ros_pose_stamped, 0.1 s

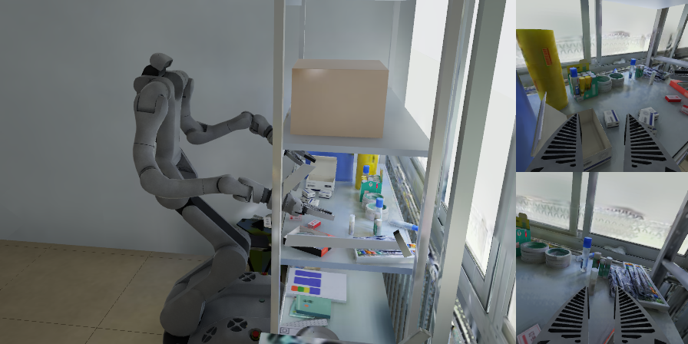R 434 -310 88, 95 6 -31, 12 -97 19, 45. L 359 163 137, 76 -51 -41, -56 -83 0, 78. Base. Camera 308 -1878 828, -9 94 -34, 100 9 0
right_pose: {position: {x: 0.4339, y: -0.3098, z: 0.0884}, orientation: {x: 0.803, y: 0.106, z: 0.585, w: 0.043}}
right_gripper: {position: 0.0450}
left_pose: {position: {x: 0.3589, y: 0.1635, z: 0.1369}, orientation: {x: 0.803, y: -0.246, z: 0.519, w: 0.158}}
left_gripper: {position: 0.0780}
base: {forward: 0.0000, left: 0.0000, turn_left: 0.000}

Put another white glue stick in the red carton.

right_pose: {position: {x: 0.4383, y: -0.3026, z: 0.0866}, orientation: {x: 0.790, y: 0.082, z: 0.607, w: 0.018}}
right_gripper: {position: 0.0459}
left_pose: {position: {x: 0.3590, y: 0.1634, z: 0.1369}, orientation: {x: 0.803, y: -0.246, z: 0.519, w: 0.157}}
left_gripper: {position: 0.0798}
base: {forward: -0.0001, left: -0.0001, turn_left: 0.000}
